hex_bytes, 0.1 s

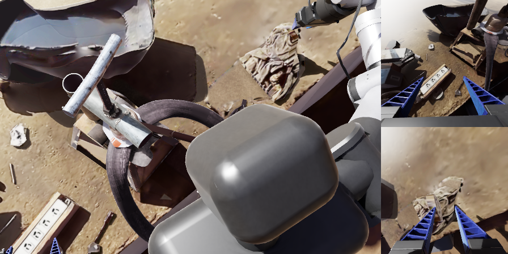R 355 1032 659, -24 92 30, 96 18 20, 50. L -377 922 -10, -14 59 79, 98 -1 18, 103. Camera 1168, 0 95 30, 100 0 0

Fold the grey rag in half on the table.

8207EB7077F17FB80D589800800800800800800000
